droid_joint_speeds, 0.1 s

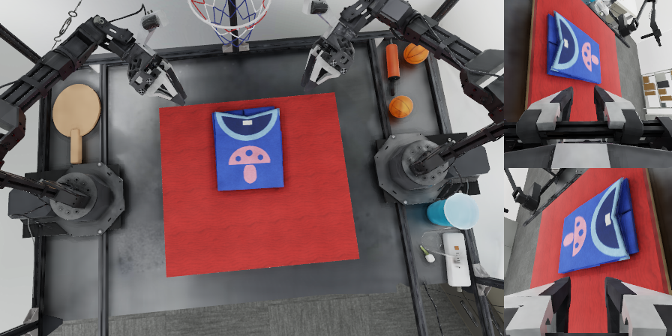R joints -61 3 17 55 88 -55, 194 -151 223, -56 64 -53, 70 1 -72, 30. L joints 60 3 18 -59 88 56, 189 144 227, -56 -67 -50, -69 4 72, 31. Camera -127 9 938, 18 -2 -98, -9 -100 0

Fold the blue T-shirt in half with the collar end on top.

[-0.06, -0.09, 0.05, -0.02, 0.07, -0.01, 0.60, 0.07, -0.09, 0.03, 0.03, 0.09, -0.01, 0.60]
